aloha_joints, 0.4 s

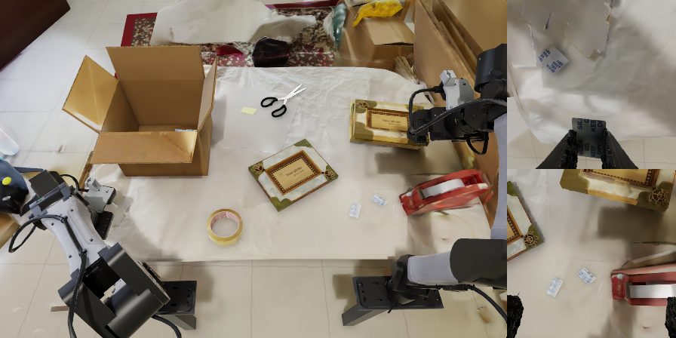R joints -12 77 99 -85 -7 -12, 274 -349 306, 45 3 -89, 2 -100 -2, 94. L joints 45 61 43 -56 3 54, 154 451 98, 23 16 -96, -15 -97 -19, 17. Camera -162 49 844, 55 0 -84, -2 -100 -1
[0.777, 1.056, 0.750, -0.983, 0.047, 0.938, 0.18, -0.217, 1.348, 1.723, -1.485, -0.117, -0.211, 1.00]

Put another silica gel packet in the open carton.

[0.557, 1.123, 1.253, -1.375, 0.092, 0.230, 0.13, -0.217, 1.348, 1.723, -1.485, -0.117, -0.211, 1.00]
